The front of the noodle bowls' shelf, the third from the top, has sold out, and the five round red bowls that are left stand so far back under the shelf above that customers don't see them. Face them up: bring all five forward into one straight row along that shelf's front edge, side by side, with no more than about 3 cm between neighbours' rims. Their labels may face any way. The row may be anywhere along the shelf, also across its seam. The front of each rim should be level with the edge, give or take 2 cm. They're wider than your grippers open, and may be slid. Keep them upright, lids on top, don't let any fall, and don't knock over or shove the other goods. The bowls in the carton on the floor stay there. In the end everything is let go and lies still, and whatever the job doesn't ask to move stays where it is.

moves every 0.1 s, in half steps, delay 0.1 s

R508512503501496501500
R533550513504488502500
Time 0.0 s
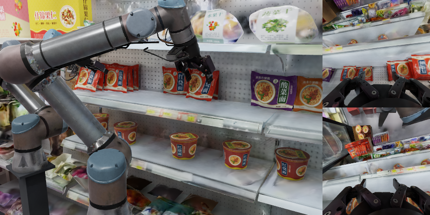C515 R534549510537587533430503571087 L428552619558555560428500570087

R564606526511476503500
R591670539518462502500
R602732551530450500500
R580696541526458499500
R565728546533454495500
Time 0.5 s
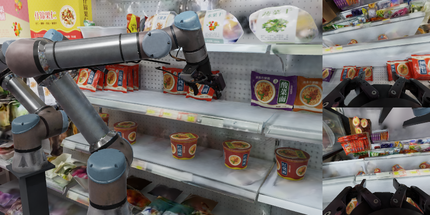C515 R544566514531584544421498561087 L428552619558555560428500570087

R538744549539452490500
R522698540532462491500
R497710545538460485500
R467702548544462480500
R442694555548464473500
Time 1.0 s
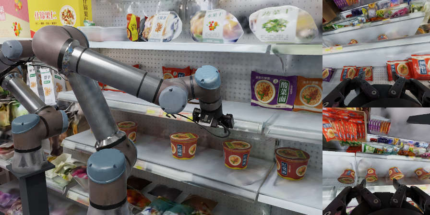C515 R550599521522574564409492540087 L428552619558555560428500570087

R423670555548470470500
R418630552544476471500
R428588540534484475500
R449552527522490483500
R469526517513496491500
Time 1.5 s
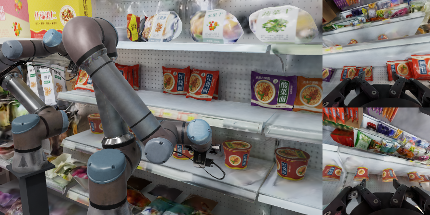C515 R541623529519554582403498524087 L428552619558555560428500570087

R484512509506498495500
R491506505
R496502501
hold
hold
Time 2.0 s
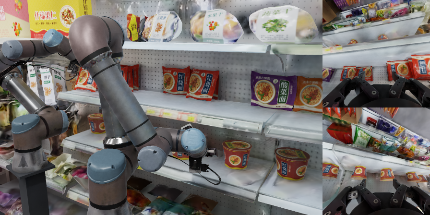C515 R538625530520550584403500523087 L428552619558555560428500570087

hold
hold
R500500506
R492500521499496501500
R482502546499490501500
R467504575497482503500
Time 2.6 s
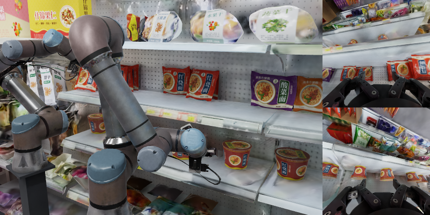C515 R537625531519550584403500522087 L428552619558555560428500570087

R451504605496474504500
R431504633493468504500
R409506659493464504500
R382508680494462502500
R353508695497460503500
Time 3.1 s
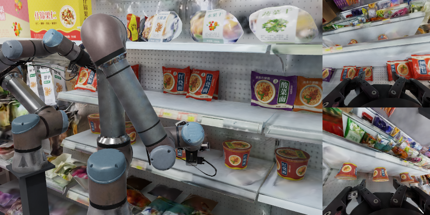C515 R529626547507553585400499509087 L428552619558555560428500570087

R324510702500458503500
R355508656501468501500
R335508652503468503500
R316508645504468504500
R289508645507466505500
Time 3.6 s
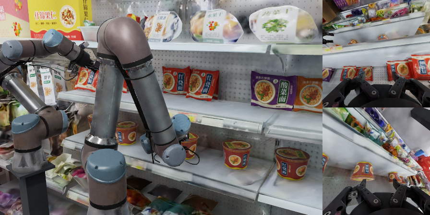C515 R507627574490553584401498490087 L428552619558555560428500570087

R326506612507472505500
R316506600507472505500
R314506585508474506500
R314506574507476507500
R329506561507478507500
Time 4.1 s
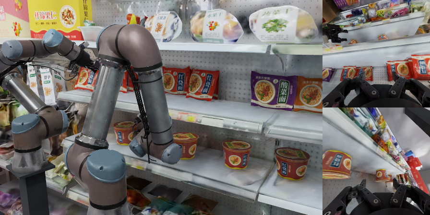C515 R479628591476550583403496474087 L428552619558555560428500570087

R366506545505484506500
R409504527504490504500
R447504515503494503500
R473502508
R487502503
